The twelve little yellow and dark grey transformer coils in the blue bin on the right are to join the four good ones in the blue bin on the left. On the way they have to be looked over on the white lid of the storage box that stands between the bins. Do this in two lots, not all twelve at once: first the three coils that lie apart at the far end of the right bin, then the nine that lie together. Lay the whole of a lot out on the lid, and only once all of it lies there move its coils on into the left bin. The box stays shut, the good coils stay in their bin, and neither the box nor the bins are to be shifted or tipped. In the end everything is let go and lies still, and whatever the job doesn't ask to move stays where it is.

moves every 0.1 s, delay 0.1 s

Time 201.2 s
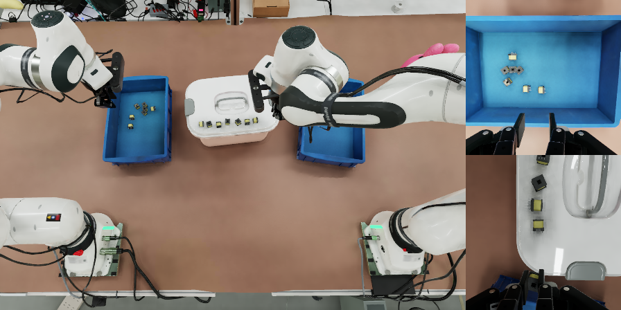C570 R531709361500600503485497599016e617594287 L395709373500600499506499400034e376590266

R479524502496502500490
R487518504
R490512504
R491509504
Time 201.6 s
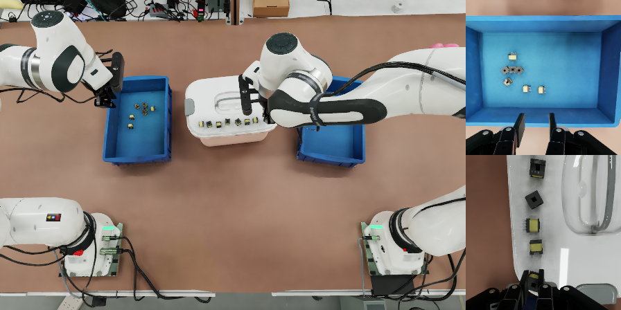C570 R526715360501600500489500599016e613598294 L395709373500600499506499400034e376590266

R492507504
R492506503
R492506503
R492506503
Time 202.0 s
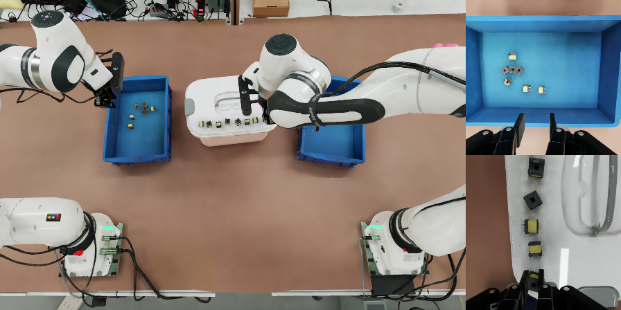C570 R526716360501600500489500599016e613598295 L395709373500600499506499400034e376590266

R492506503
R492506503
R492505503
R493504502
R494503502499500500517
R495501501500500500517
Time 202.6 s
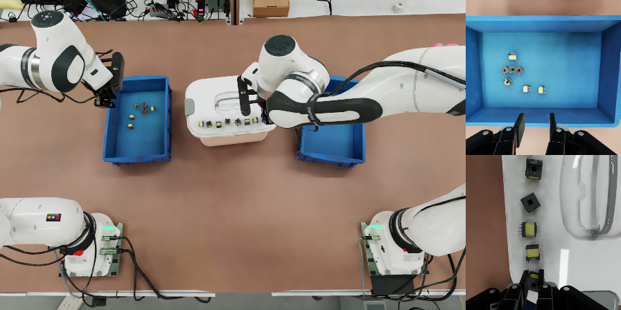C570 R525718361500600500489500599016e612599297 L395709373500600499506499400034e376590266

R497500500500500500517
R500499499500500500508
R502498499
R502498499
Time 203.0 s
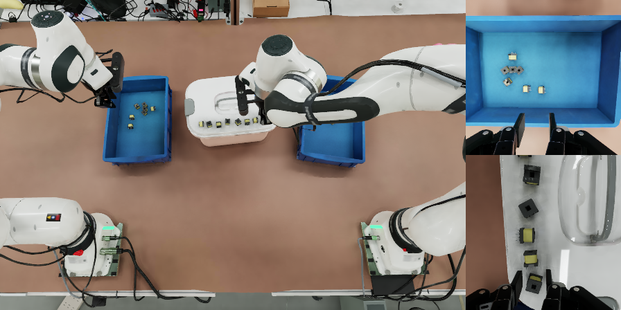C570 R523718361500600500489500599032e612599298 L395709373500600499506499400034e376590266

R503498499
R503498499
R503498499
R503498499
R503498499
R503498499
R503498499
R503498499
R503499499
R503499499
R503500498
R502500498
